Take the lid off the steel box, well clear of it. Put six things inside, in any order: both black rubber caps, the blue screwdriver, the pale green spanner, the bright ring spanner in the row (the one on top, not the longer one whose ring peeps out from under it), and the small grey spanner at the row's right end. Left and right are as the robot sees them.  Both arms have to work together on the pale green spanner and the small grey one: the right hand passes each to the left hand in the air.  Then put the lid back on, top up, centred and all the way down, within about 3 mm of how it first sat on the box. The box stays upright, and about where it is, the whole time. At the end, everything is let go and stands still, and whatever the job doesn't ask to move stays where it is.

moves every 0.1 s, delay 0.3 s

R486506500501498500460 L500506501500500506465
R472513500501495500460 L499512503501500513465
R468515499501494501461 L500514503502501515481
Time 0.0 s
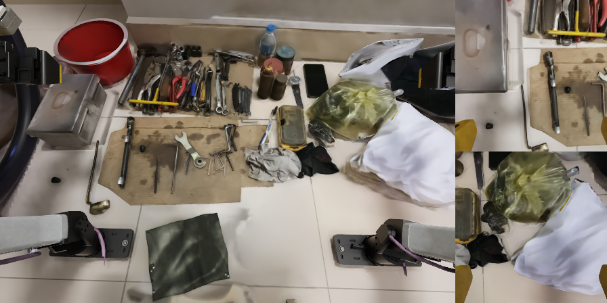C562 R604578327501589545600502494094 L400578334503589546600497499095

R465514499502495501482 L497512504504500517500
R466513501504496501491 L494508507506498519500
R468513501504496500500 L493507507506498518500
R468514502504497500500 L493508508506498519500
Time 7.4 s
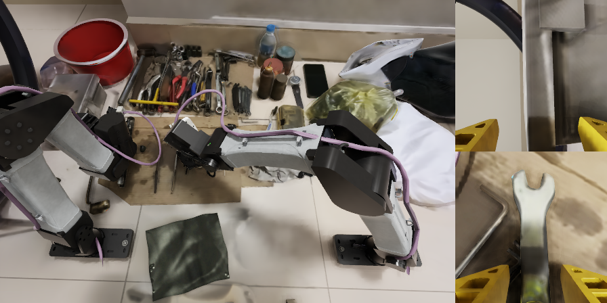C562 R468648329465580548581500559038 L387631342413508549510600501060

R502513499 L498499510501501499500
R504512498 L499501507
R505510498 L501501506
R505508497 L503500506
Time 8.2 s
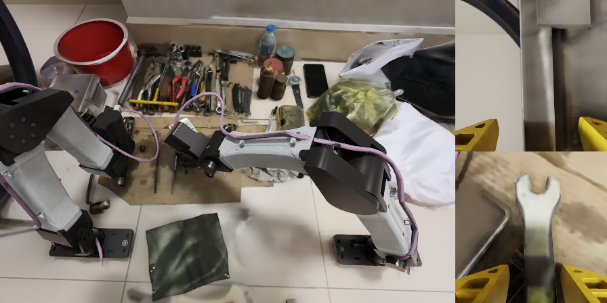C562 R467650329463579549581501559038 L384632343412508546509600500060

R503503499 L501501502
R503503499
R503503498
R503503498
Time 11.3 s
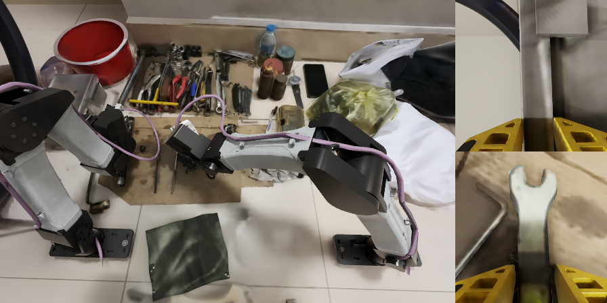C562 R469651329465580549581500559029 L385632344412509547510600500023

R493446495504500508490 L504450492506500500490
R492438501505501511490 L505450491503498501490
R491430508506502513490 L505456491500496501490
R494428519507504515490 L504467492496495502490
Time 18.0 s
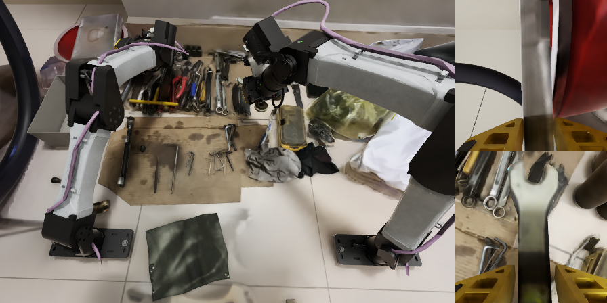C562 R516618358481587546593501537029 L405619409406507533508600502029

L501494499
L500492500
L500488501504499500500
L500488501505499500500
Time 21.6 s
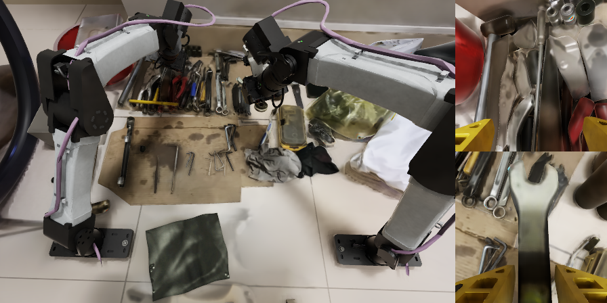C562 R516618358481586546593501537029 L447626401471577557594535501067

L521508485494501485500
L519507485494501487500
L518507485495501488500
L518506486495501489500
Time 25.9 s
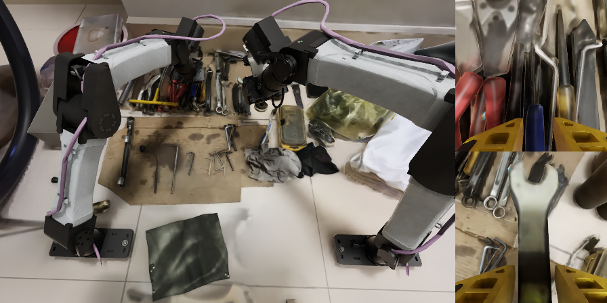C562 R516618358481586546593501537029 L467641396502587548600498500023

hold
hold
L499501498
L498501498
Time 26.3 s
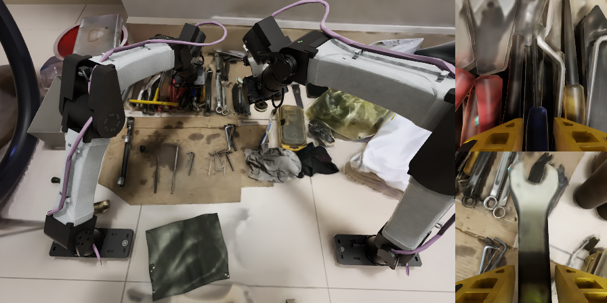C562 R516618358481586546593501537029 L467644396500588547600500500023

L498501498
L499501498
L499501498
L499501499
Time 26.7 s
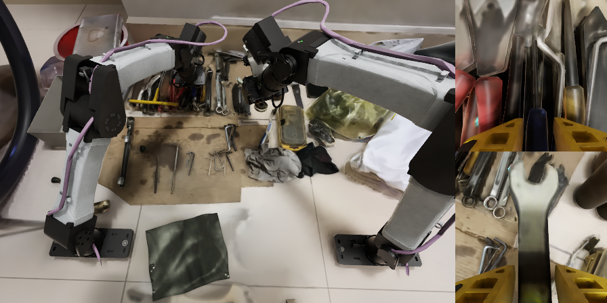C562 R516618358481586546593501537029 L467644396500588547600500500023

hold
hold
L500501499500500500477
L500501499500500500477
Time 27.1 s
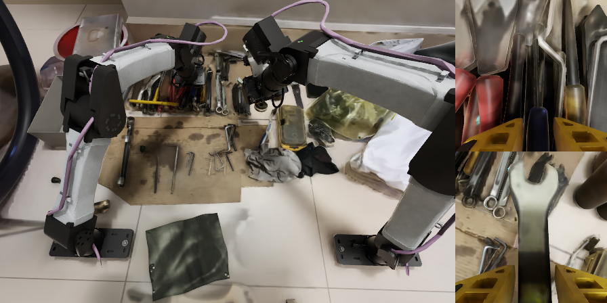C562 R516618358481586546593501537029 L466644396499589546600501500023

L500500500501500500487
L500500500501500500487
L500501500500500500487
hold
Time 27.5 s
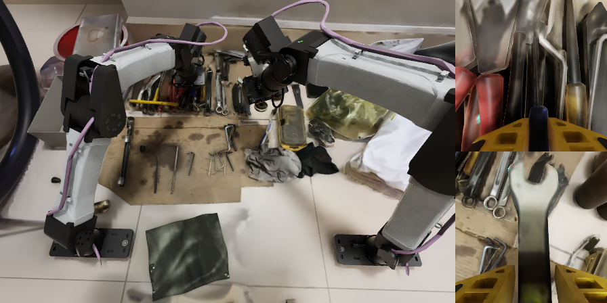C562 R516618358481586546593501537029 L466644396499589546600501500014

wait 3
L500481495
L500462491
L499443486
L499425483
L500427490504499498490
L487422490506499497490
L471425486506499498490
L458438484505499500490
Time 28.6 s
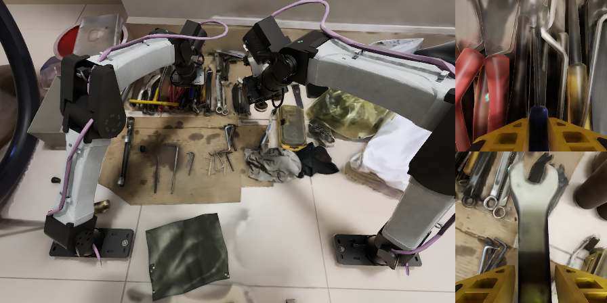C562 R516618358481586546593501537029 L466638391497591541600504499014

L451451487504499501490
L449462491504499501490
L463471496504499500490
L466471496505500499490
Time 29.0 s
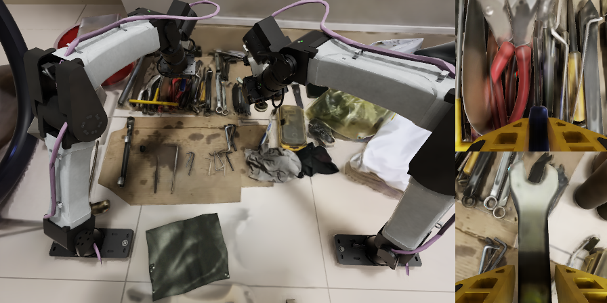C562 R516618358481586546593501537029 L459625386496591542600505499014

L467467497506501499490
L461464494507501499490
L467463499508501498490
L467464499508501498490
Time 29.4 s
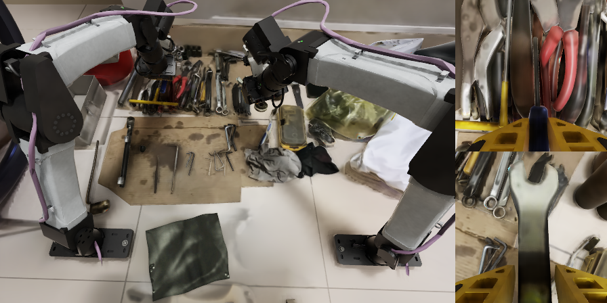C562 R516618358481586546593501537029 L446625382491592538600509500014

L467466498507502498490
L462468495506502499490
L468468497507501498490
L468467497507501499490
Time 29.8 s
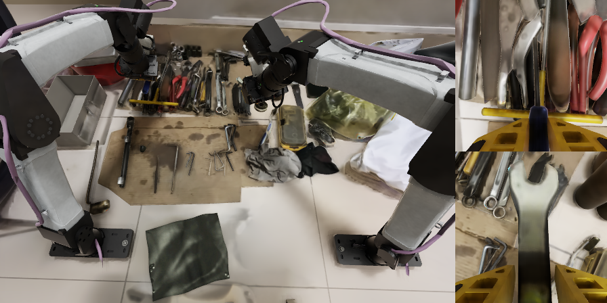C562 R516618358481586546593501537029 L432622379489592537599512500014

L468468496507502499490
L462469494507502499490
L468470496507501499490
L468469496507502499490
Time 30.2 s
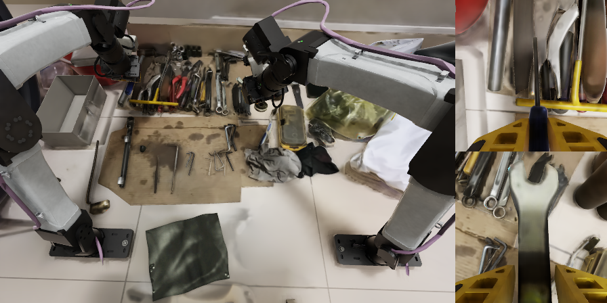C562 R516618358481586546593501537029 L422620377487592536599514500014

L468470495507502500490
L462471492506502500490
L467472494507501500490
L467472494507502500490
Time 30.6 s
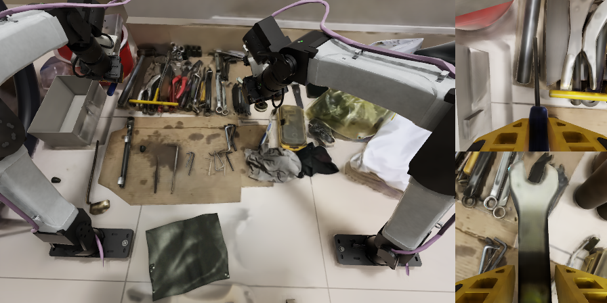C562 R516618358481586546593501537029 L410618374485592535599516500014

L468473492507503500490
L463474491507503500490
L468474494507502500490
L468474494508502500490
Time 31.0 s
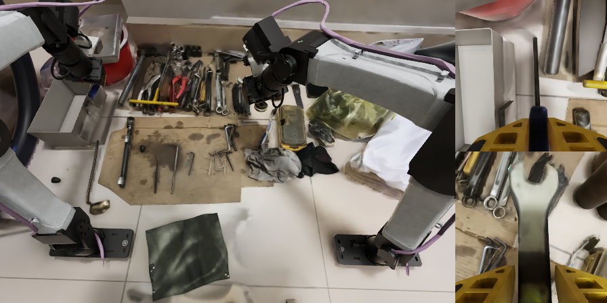C562 R516618358481586546593501537029 L398616371483593534598518501014

L469475494508503500490
L464475491508503500490
L469475494508502500490
L469476494509503501490
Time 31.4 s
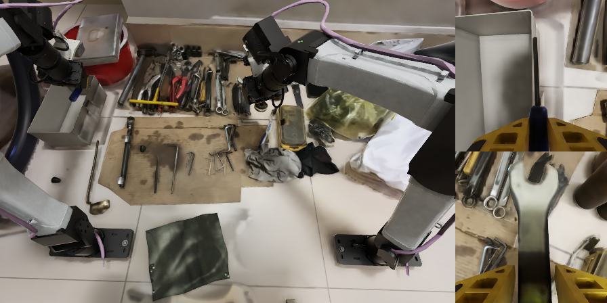C562 R516618358481586546593501537029 L387616367482593533598519501014

L469479494509504500490
L464480492509504500490
L470478495509502501490
L479491499509503501490
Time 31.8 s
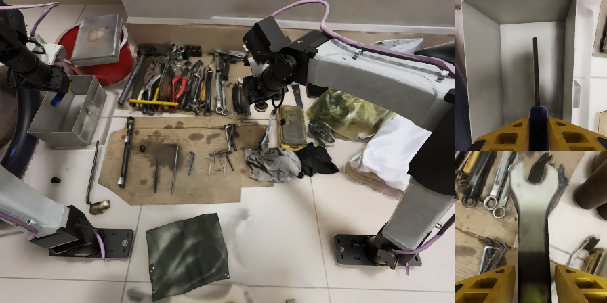C562 R516618358481586546593501537029 L375616363482593532598519501013

L487504502509504501490
L489512502509503501490
L489515506510502501490
L490515511511501502490
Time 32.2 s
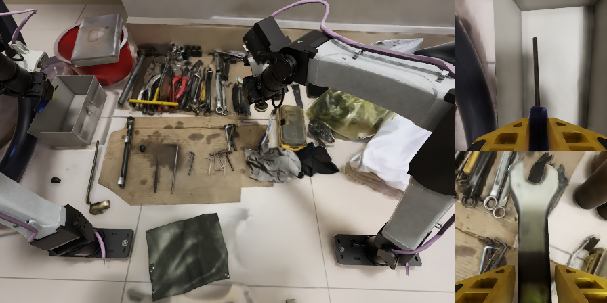C562 R516618358481586546593501537029 L366620358483593531598518500013

L493515515512501502490
L494518516511501502490
L494519517510501501490
L494518517509501501490
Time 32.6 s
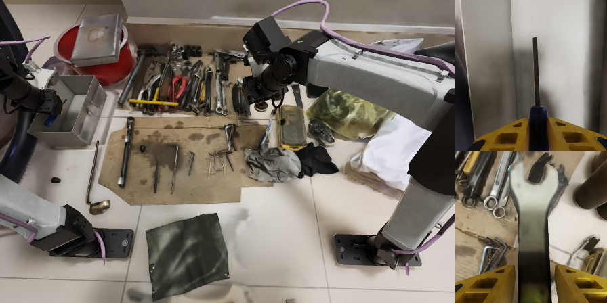C562 R516618358481586546593501537029 L364631355483594531598518499013

L494510516509501501490
L495506515509500500506
L495503514509500500506
L500500500500500500506
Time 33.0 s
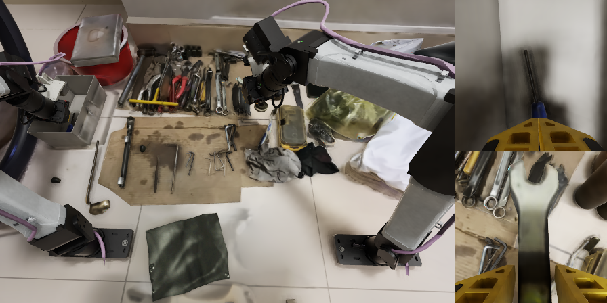C562 R516618358481586546593501537029 L364642356482593532598519498000

L500500500500500500505
L500496501
L498495503
L498495503
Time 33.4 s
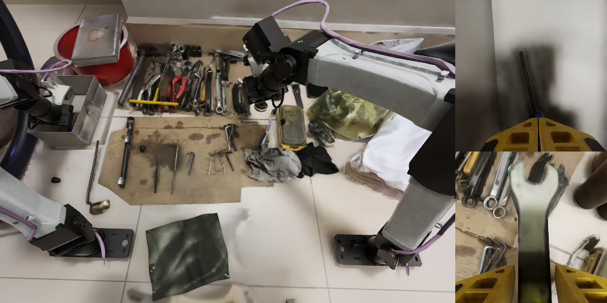C562 R516618358481586546593501537029 L364645355482593532598519498001

L498495503
R492499500498501506490 L499487503502500500540
R484498500496501512490 L499480503502500500540
R480497501495502515490 L499465504502500500525
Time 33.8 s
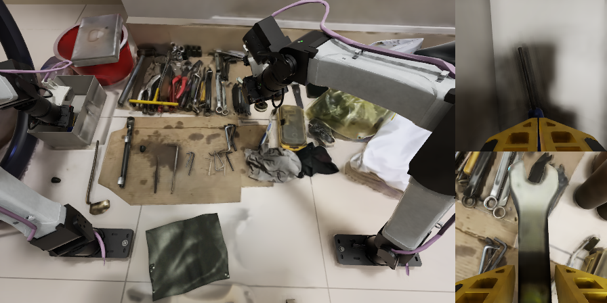C562 R516618358481586546593501537029 L364645355482593532598520499001

R478497503495502516490 L497449506504500500500
R479497504496502516490 L496436508505500501500
R484500505496502512490 L497442506506500502500
R485502504496502512490 L502443503505500499500
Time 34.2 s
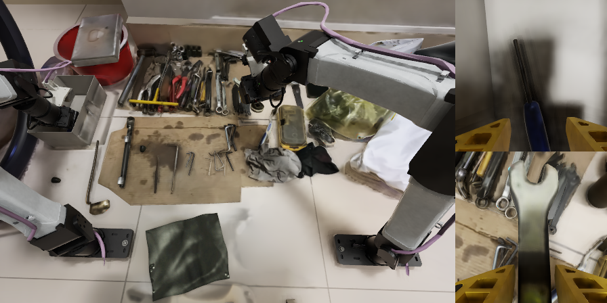C562 R513617357474586544593510537029 L365644354483594529598518498042

R484503504495502512490 L506445500503500496500
R482504505495502514490 L509440500503500493500
R486506505496502511490 L509449501504500494500
R482507505494502513490 L520457500504499487500
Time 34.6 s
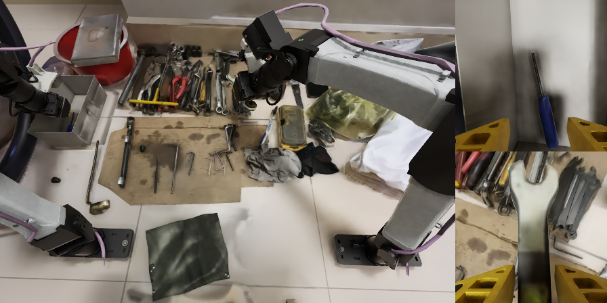C562 R508615357464583542591522535029 L364631356482593531598519498043

R479509504493502515490 L530464499503498480500
R475510504491502518490 L538468502504498474500
R473509505491502520490 L542473504504497470500
R472510504490502521490 L545482503503497467500
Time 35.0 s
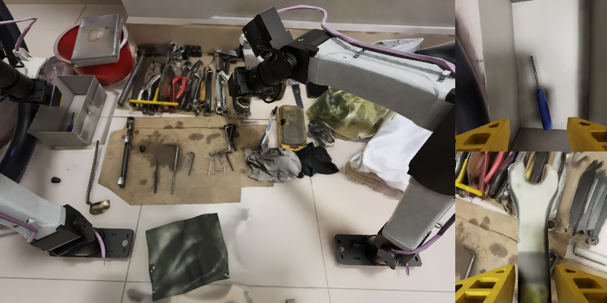C562 R502612357453579540587536533029 L367619357490595530599511498043

R472511504490502521490 L546486504502497466500
R472511504490502521490 L547485505502497466500
R472510504490501522490 L548482507503497466500
R472509504490501522490 L549480507504497466500
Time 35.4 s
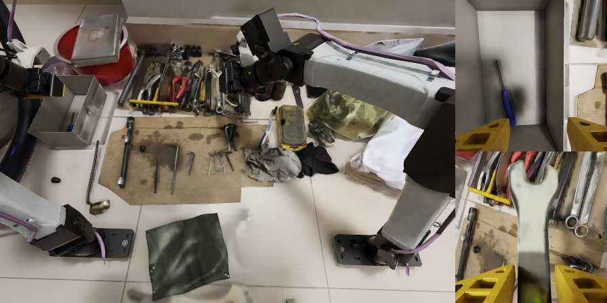C562 R494611357439570536579554528029 L377615357514594532599485500043

R471507504491501522490 L550479508504497466500
R471506504491501522490 L553479508504498466500
R471506504491501523490 L556482506503498465500
R470505503491501523490 L557484504502498465500
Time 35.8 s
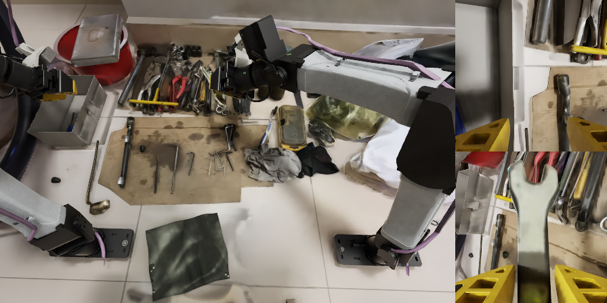C562 R488611358428561533569569523029 L387614358535588533592462503043

R469505501492500523490 L556482506503497465500
R468503500492500523490 L555477508504497466500
R469501500493500523490 L554472509506497466500
R470500501493500524490 L552467510508497467500
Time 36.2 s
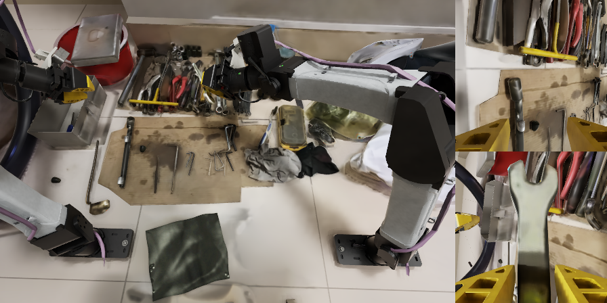C562 R479611360417546532552584514029 L403614358561572532575434506043

R471500501493500524490 L551463510509497467500
R472501501493500524490 L545461510509497470500
R473500500493500523490 L540460511510498472500
R473499500493500523490 L532461511510499475500
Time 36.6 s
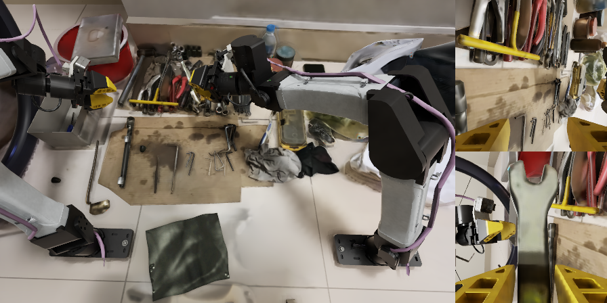C562 R471610360409529531533594507029 L419616359578553533553416511043

R473496501494501524490 L528461510510499478500
R473491502495501524490 L523462509510500481500
R476487504497502523490 L520462507510501483500
R483485504498502520490 L515462507510502487500
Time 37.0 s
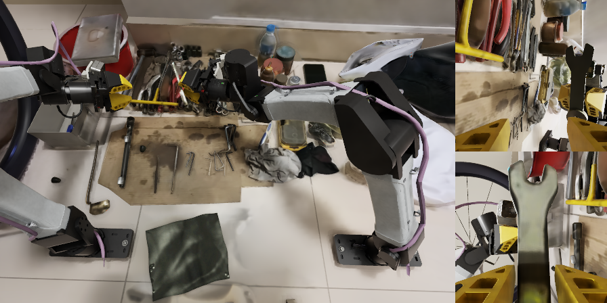C562 R462612359406515530515599498029 L430615360585536538533407513043

R491487505500502514490 L514464505510502488500
R497491505501502510490 L513466503510503490500
R500495506502502506490 L514469500509503490500
R500500505502502504490 L510470500509503492500
